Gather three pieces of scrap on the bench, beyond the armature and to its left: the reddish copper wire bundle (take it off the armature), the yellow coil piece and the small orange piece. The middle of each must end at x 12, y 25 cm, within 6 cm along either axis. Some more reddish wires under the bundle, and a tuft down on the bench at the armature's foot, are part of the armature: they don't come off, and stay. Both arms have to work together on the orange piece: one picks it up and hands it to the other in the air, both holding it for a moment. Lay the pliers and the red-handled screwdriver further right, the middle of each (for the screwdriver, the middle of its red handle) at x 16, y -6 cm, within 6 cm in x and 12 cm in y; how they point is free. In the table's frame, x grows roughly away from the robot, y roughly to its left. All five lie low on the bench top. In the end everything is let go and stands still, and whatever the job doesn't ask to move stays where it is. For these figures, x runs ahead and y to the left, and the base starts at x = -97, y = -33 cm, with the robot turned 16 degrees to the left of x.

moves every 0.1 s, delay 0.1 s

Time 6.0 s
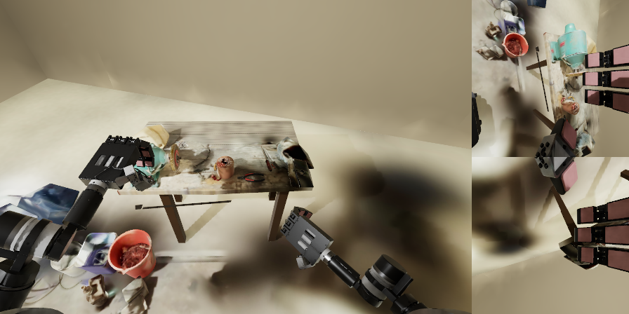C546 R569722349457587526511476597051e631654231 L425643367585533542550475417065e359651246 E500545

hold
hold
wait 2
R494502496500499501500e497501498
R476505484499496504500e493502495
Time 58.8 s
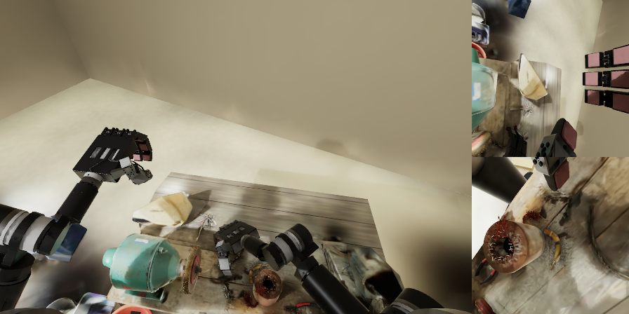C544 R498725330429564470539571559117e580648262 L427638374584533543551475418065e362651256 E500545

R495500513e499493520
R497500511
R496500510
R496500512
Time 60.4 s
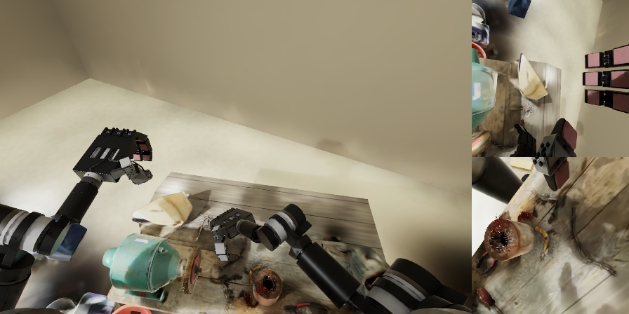C544 R495717339429564470539571559117e580643274 L427638374584533543551475418065e362651256 E500545

R500492500
R500495500e504499506
Re504499506
hold
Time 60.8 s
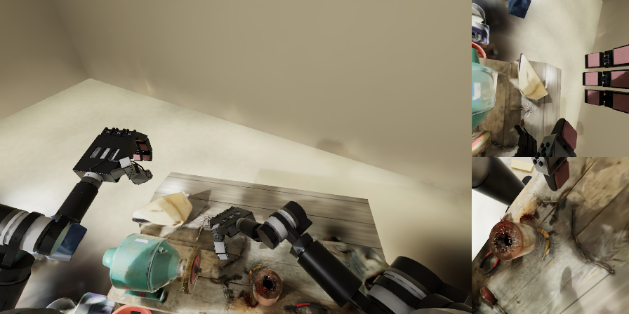C544 R495715339429564470539571559117e581643274 L427638374584533543551475418065e362651256 E500545

hold
hold
R504501500e503502500
R514503500e514507497
R527506497502498501500e528514494
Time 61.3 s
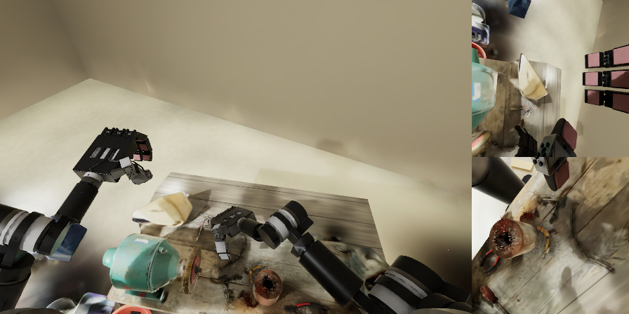C544 R498715339429564470539571559117e586645273 L426638374584533543551475418065e362651256 E500545

R538508492503497501500e543519489
R546510483502495501500e551519484
R550510473501493500500e557518479
R551510462501492500500e560514475
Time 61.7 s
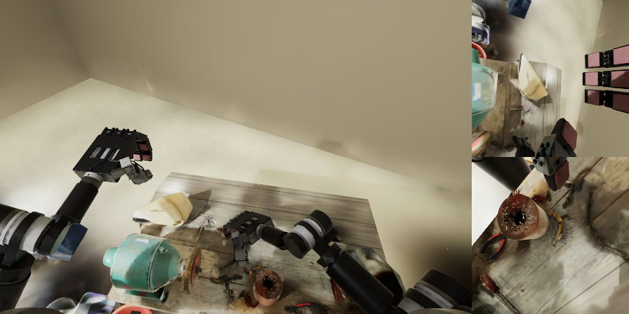C544 R516718331430564467533569564117e605652267 L427638374584533543551475418065e362651257 E500545

R549507454501490500500e561510472
R545506449499490499500e555505472
R536504451498491499500e546501474
R527502460499493500500e535499479
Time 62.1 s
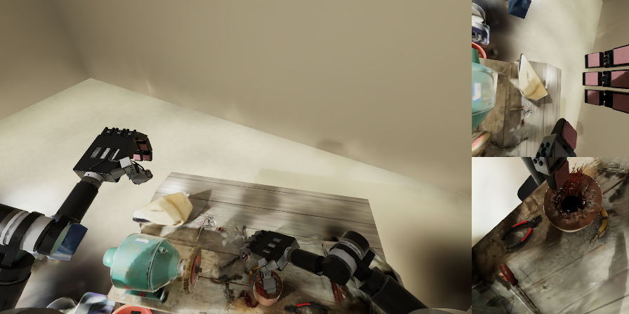C545 R535720310437564456522569568117e627655257 L427638374584533543551475418065e362651257 E500545

R516501475499496500500e522499487
R506501491e507499496
hold
hold
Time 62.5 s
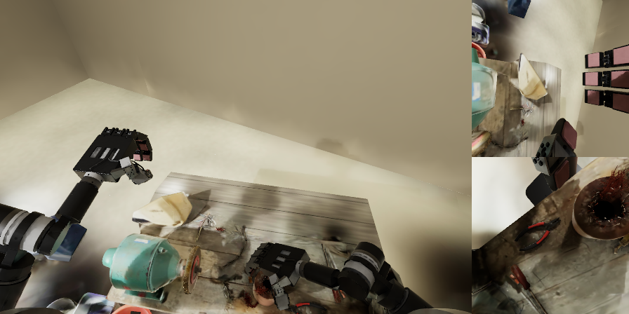C545 R539720304438563453520570569117e634655253 L427638374584533543551475418065e362651257 E500545

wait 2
R500504500
R500507500
R500508499
R500508499
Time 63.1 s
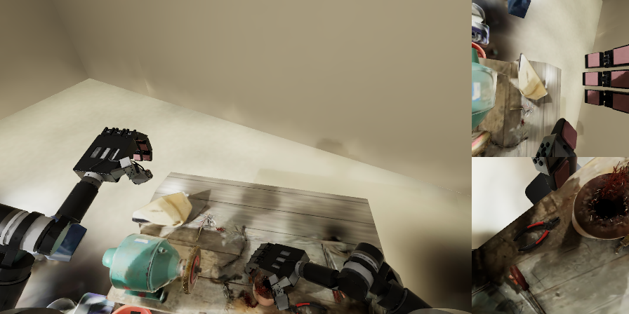C545 R539722304438563453520570569117e634655252 L427638374584533543551475418065e362651257 E500545

R500508500
R500509500
R503505505
R507502510
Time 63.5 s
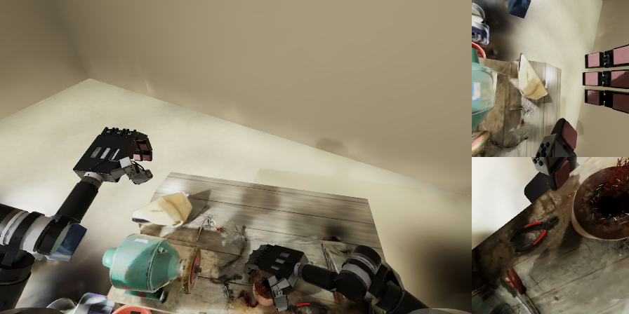C545 R539725305438563453520570569117e634655253 L427638374584533543551475418065e362651257 E500545

R508501512
R506501509
R506501509
R507501511
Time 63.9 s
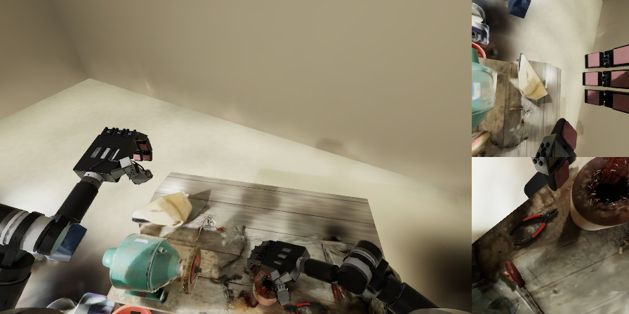C545 R542725309438563453520570569117e636654256 L427638374584533543551475418065e362651257 E500545

R507501512
R506501510
R506500510
R507500511
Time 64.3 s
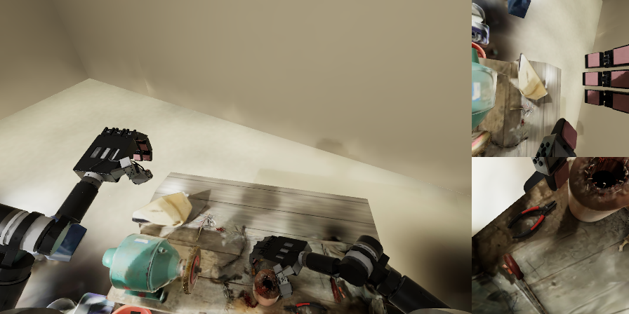C545 R544725314438563453520570569117e638652260 L427638374584533543551475418065e362651257 E500545

R508501512
R506501510
R506501510
R507501511e500499502
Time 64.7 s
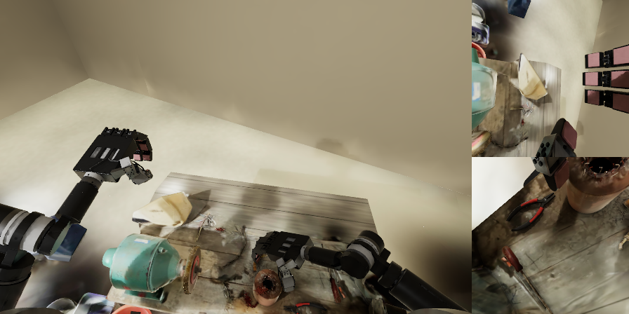C545 R547725319438563453520570569117e639651263 L427638374584533543551475418065e362651257 E500545

R508501512e500500502
R505501508
R506501509
R507500511
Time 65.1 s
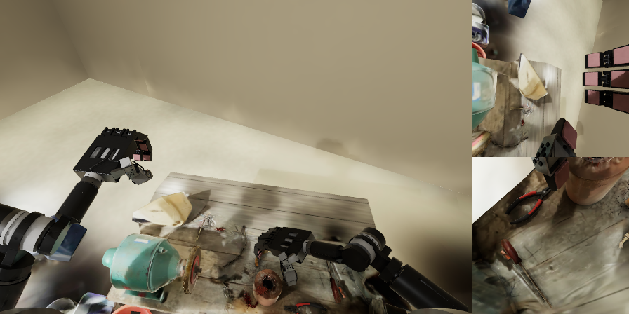C545 R549725323438563453520570569117e639650265 L427638374584533543551475418065e362651257 E500545

R507500511
R506501510
R503500505
R501499501e497503495
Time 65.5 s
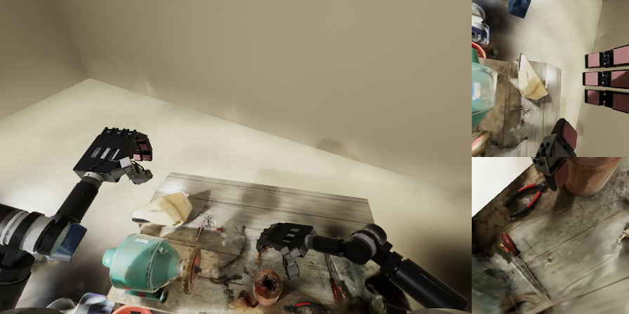C545 R552725327438563453520570569117e640649267 L427638374584533543551475418065e362651257 E500545

R500493500e498503495
R499488499
R500487501
R500487501
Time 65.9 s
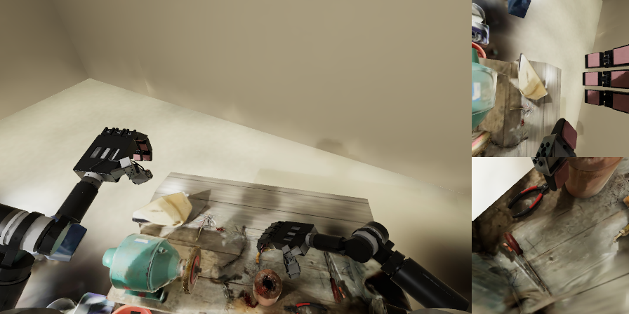C545 R552721327438563453520570568117e640649266 L427638374584533543551475418065e362651257 E500545

R500487500
R500490500
R500492501501500500460
R500492501501500500460
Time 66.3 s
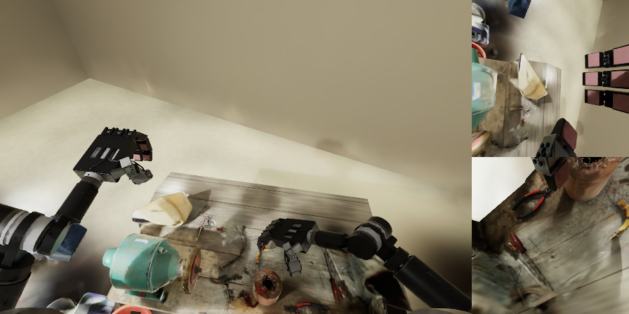C545 R552716327438563454520570569075e641649267 L427638374584533543551475418065e362651257 E500545

R500496500500500500472
R500499500500500500469
hold
hold
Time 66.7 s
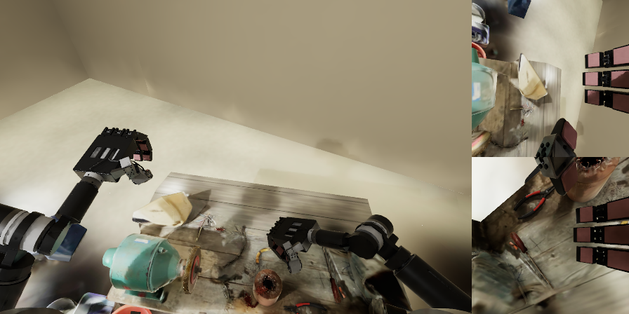C545 R552715327438564454520570569047e641649267 L427638374584533543551475418065e362651257 E500545

hold
hold
R500501502e500500500
R498503506501503501500e499501499
R496505511503506503500e499502497
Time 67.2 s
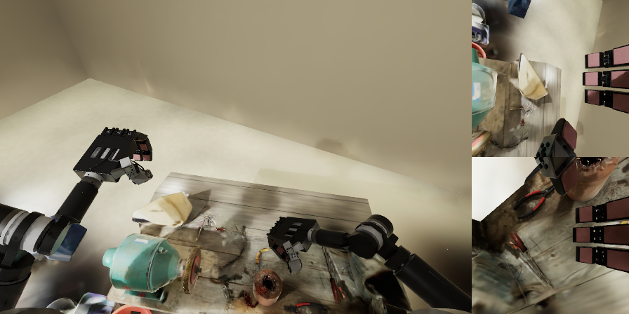C545 R551715328437563456521569569047e641649266 L427638374584533543551475418065e362651257 E500545

R495508516505506504500e499502495
R494509520506507505500e498503495
R493509521507509506500e498503494
R493509522509509507500e498504492
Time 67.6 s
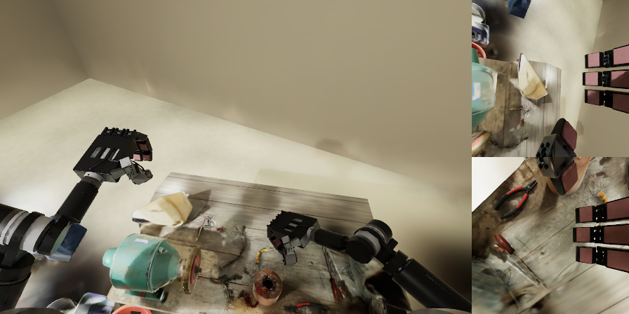C545 R548718337427561470524564573047e640650264 L427638374584533543551475418065e362651257 E500545

R492508522510508507500e497504492
R492507520510507508500e496504492
R491504517511505509500e497504491
R490502512511503510500e497504490
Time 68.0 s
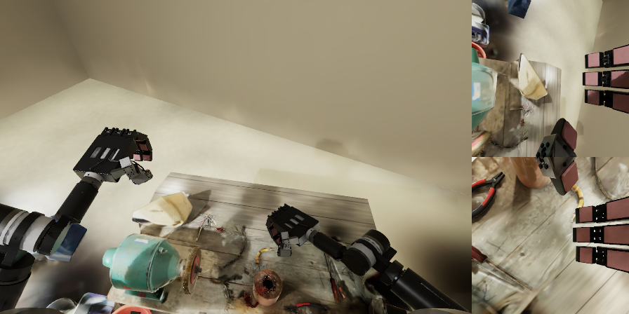C544 R544720347416553489524555580047e639652261 L427638374584533543551475418065e362651257 E500545

R489500507511501510500e497504490
R488499501510501510500e496504490
R488497496510498509500e496504489
R487496490508496510500e497503491
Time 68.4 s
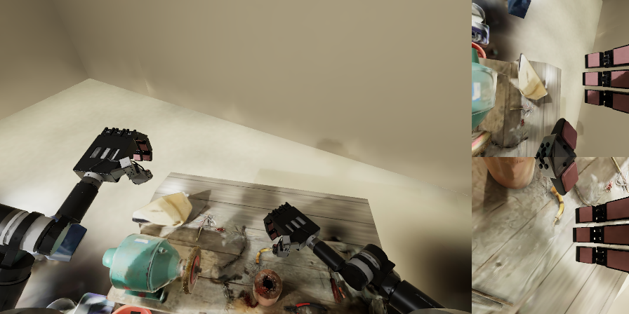C544 R539718348408540497516544588047e637653257 L427638374584533543551475418065e362651257 E500545

R488495488508496508500e497503492
R488496485507495507500e497503493
R489497483505495507500e498502494
R491498485504495505500e498502495
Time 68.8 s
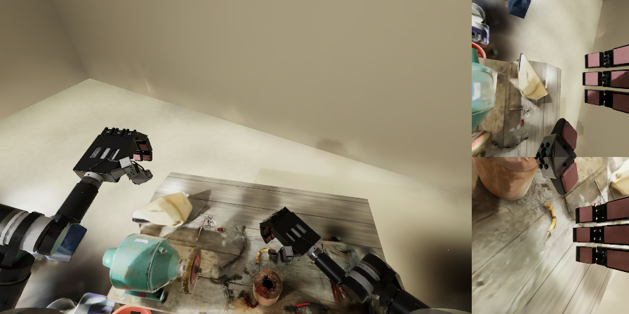C544 R533716342404529494504535593047e636654254 L427638374584533543551475418065e362651257 E500545

R493498488503496504500e499501496
R497499493502498502500e500501498
R499501497e500500499
hold
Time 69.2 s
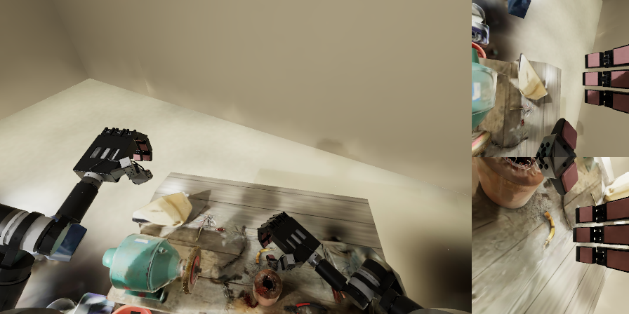C544 R532715339404525491499533595047e636655253 L427638374584533543551475418065e362651257 E500545

hold
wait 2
R499498503501500500500e499500502
R497492512506497500500e496499510
R494485522512494500500e491498520
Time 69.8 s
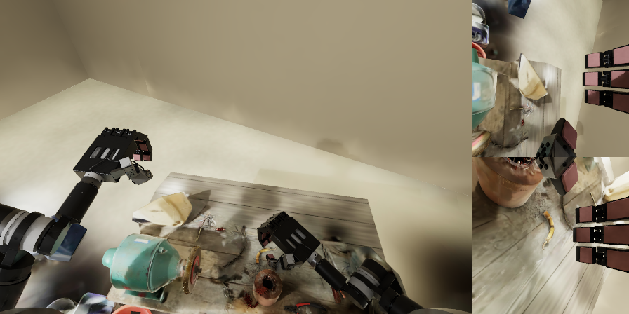C544 R531714341404526489497529596047e634654256 L427638374584533543551475418065e362651257 E500545

R491481528516491499500e487496528
R488479527518487499500e485493535
R486479523518484498500e483490539
R487483516517481496500e482487540
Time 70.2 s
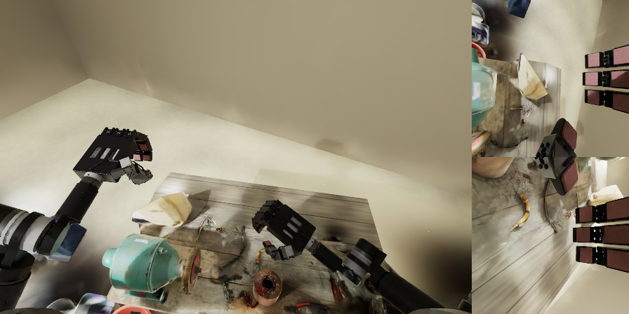C544 R526705351408531478478503597047e628651269 L427638374584533543551475418065e362651257 E500545

R490487509515479494500e482485539
R494493503511479493500e483484536
R499497499508481493500e485483532
R503499497506484493500e488485526
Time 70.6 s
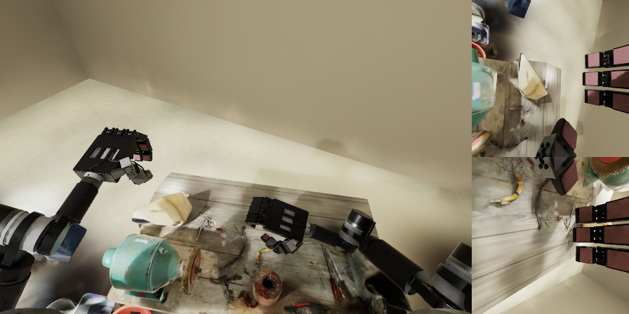C544 R523702352422545457447490584047e621645284 L427638374584533543551475418065e362651257 E500545

R505500496504488494500e491488518
R503500498502493496500e495493511
Re497497505
hold
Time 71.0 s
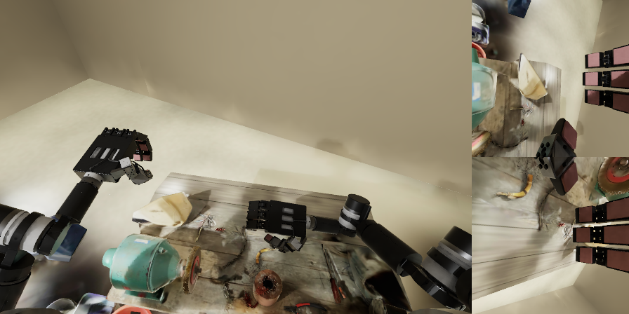C544 R525702351431552449437491577047e618641290 L427638374584533543551475418065e362651257 E500545

hold
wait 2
R501506500
R501512500500500502500
R499514500e470500509
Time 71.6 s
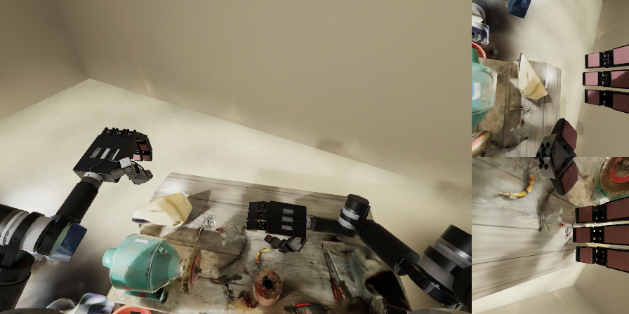C544 R526705351430551450437490577047e614641292 L427638374584533543551475418065e362652257 E500545

R497513500
R500514500500500502500
R499513500e510526496 Le500518517
R501517500500500502500e515530494 Le500519518
